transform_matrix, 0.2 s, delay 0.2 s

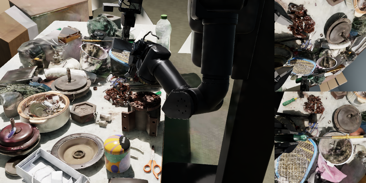R 340 -309 202, 17 5 -98, 30 -96 0, 22. L 301 -101 166, 48 -60 -65, -6 -76 65, 107. Camera 150 1083 741, 8 -86 -51, -100 -9 0
right matrix: 0.940 0.296 0.171 0.340 0.291 -0.955 0.055 -0.309 0.179 -0.002 -0.984 0.202; gripper: 0.022
left matrix: 0.876 -0.060 0.479 0.301 0.274 -0.756 -0.595 -0.101 0.398 0.652 -0.645 0.166; gripper: 0.107

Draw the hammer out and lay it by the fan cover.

right matrix: 0.940 0.297 0.171 0.341 0.292 -0.955 0.055 -0.309 0.180 -0.002 -0.984 0.202; gripper: 0.000
left matrix: 0.969 0.093 0.228 0.273 0.199 -0.841 -0.503 -0.182 0.144 0.533 -0.834 0.119
